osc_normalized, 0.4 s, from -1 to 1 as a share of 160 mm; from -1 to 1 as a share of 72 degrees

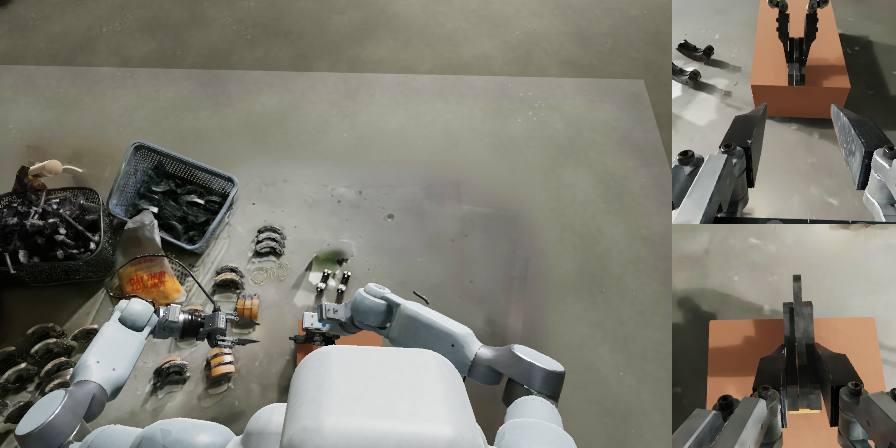R 341 124 85, -4 53 -85, 100 6 0, 19. L 336 253 145, 6 -88 -48, -100 -6 0, 42. Camera -1 30 1442, 45 2 -89, 3 -100 -1

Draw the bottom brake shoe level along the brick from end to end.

[0.008, -0.190, -0.004, 0.000, 0.000, 0.000, 1.00, 0.000, 0.000, 0.000, 0.000, 0.000, 0.000, 0.16]
